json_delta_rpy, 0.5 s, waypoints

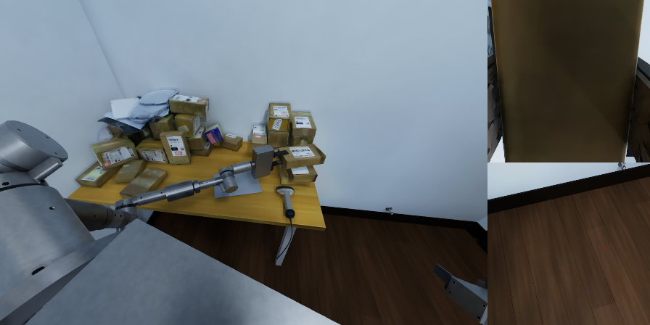R 440 -453 119, 78 -2 -62, -2 -100 1, 78. L 723 102 151, 74 -68 -4, 3 -2 100, 43. Base. Head 24 40. Camera 76 22 645, 69 31 -65, 41 -91 0

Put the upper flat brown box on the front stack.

{"right": {"position": {"x": -0.1, "y": -0.1, "z": -0.1}}, "left": {"position": {"x": 2.8, "y": -5.4, "z": -2.7}, "rotation": {"roll": -0.2, "pitch": -0.1, "yaw": -0.3}, "grip": 0.00}, "head": {"pan": -0.1, "tilt": 0.0}}
